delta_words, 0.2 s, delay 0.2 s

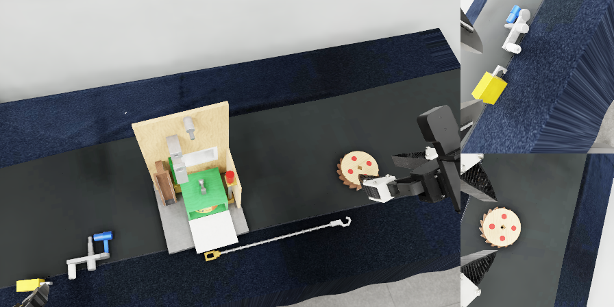R 317 922 415, -25 85 46, 88 0 47, 83. L -392 945 154, -2 77 63, -80 37 -48, 61. Camera 1007, 0 90 44, 100 0 0

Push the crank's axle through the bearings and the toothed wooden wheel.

R right 3 up 1 away 2 ccw 3 open 1 L right 30 up 1 away 5 tipaway 2 ccw 31 tipright 24 open 1
